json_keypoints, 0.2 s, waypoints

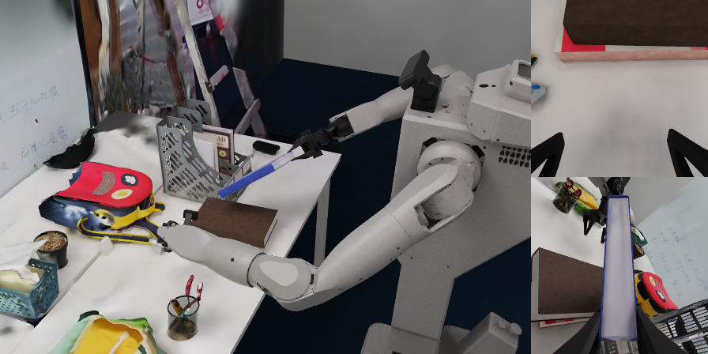R 523 -176 262, 52 84 -16, 62 -24 74, 28. L 720 213 95, 6 -64 -77, -100 -10 0, 89. Base. Camera -37 1471 1360, 31 -77 -56, -93 -37 0
{"right": {"points": [460.6, -276.9, 281.5, 508.0, -170.3, 244.5, 538.0, -182.1, 280.5]}, "left": {"points": [712.1, 289.9, 186.4, 665.5, 207.6, 94.7, 773.7, 218.4, 94.4]}, "base": [0.0, 0.0, 0.000]}

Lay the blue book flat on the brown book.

{"right": {"points": [465.7, -262.9, 251.5, 513.2, -155.2, 226.2, 524.4, -158.1, 242.5]}, "left": {"points": [711.9, 290.1, 186.4, 665.0, 207.7, 94.7, 774.0, 218.6, 94.6]}}
